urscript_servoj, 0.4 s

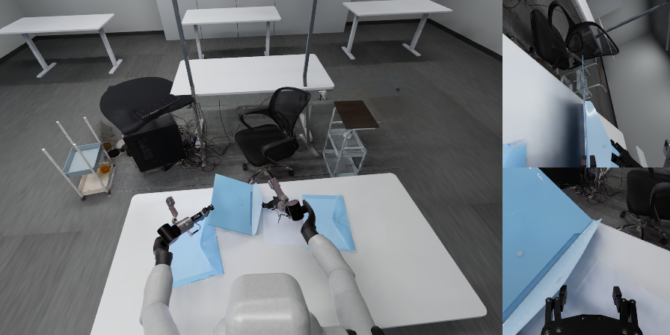R joints 54 12 -43 -40 32 30 12, 719 -110 69, 71 35 -62, 45 -89 2, 66. L joints -43 25 26 -43 -88 45 -17, 669 197 112, 68 -67 -29, -4 -43 90, 5. Camera -85 33 1161, 70 -4 -71, -8 -100 -2
servoj([0.9505, 0.2142, -0.7545, -0.6956, 0.5606, 0.5314, 0.2097]) # right
rq_move(16) # right
servoj([-0.7570, 0.4447, 0.4458, -0.7444, -1.5351, 0.7834, -0.2890]) # left
rq_move(237) # left

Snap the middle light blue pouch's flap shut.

servoj([0.9752, -0.0048, -0.6940, -0.5825, 0.5794, 0.4947, -0.0416]) # right
rq_move(13) # right
servoj([-0.7662, 0.4347, 0.4650, -0.7048, -1.5143, 0.7701, -0.3264]) # left
rq_move(255) # left
